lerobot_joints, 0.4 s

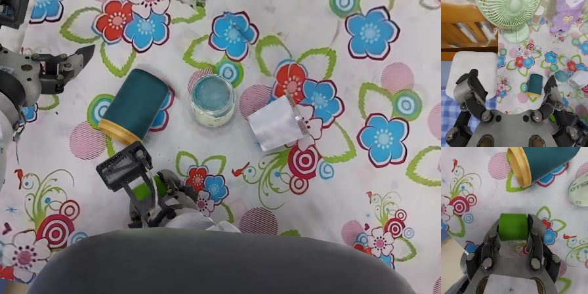R joints -75 -82 31 -99 -81 21 59, 302 114 39, 43 42 -80, 65 -76 -5, 50. L joints 88 -84 -94 -127 78 -7 -64, 461 253 238, 82 -10 -56, -14 -99 -3, 121. Camera 175 -3 1025, 21 2 -98, 11 -99 0
{"right_j1.pos": -74.6, "right_j2.pos": -82.2, "right_j3.pos": 30.7, "right_j4.pos": -98.7, "right_j5.pos": -80.5, "right_j6.pos": 20.7, "right_j7.pos": 59.5, "right_grip.pos": 41, "left_j1.pos": 88.5, "left_j2.pos": -83.8, "left_j3.pos": -93.9, "left_j4.pos": -127.1, "left_j5.pos": 78.2, "left_j6.pos": -7.3, "left_j7.pos": -63.9, "left_grip.pos": 100}

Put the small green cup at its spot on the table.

{"right_j1.pos": -74.9, "right_j2.pos": -82.4, "right_j3.pos": 30.7, "right_j4.pos": -96.6, "right_j5.pos": -80.0, "right_j6.pos": 20.2, "right_j7.pos": 57.3, "right_grip.pos": 7, "left_j1.pos": 88.5, "left_j2.pos": -83.8, "left_j3.pos": -93.9, "left_j4.pos": -127.1, "left_j5.pos": 78.2, "left_j6.pos": -7.3, "left_j7.pos": -63.9, "left_grip.pos": 100}
